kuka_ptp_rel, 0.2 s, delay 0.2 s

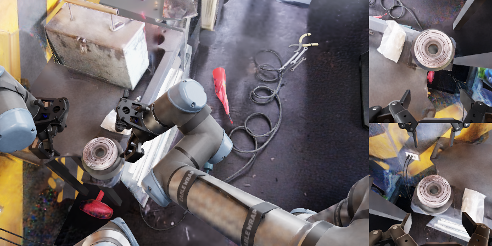R joints -41 -91 -127 -23 113 -35, 367 129 1066, 0 59 -81, 100 0 0, 88. L joints -55 -74 -124 -77 84 125, 367 310 1069, 0 -14 -99, -100 0 0, 88. Camera 34 -36 1805, 48 -1 -88, 1 -100 2

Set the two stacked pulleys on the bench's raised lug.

END
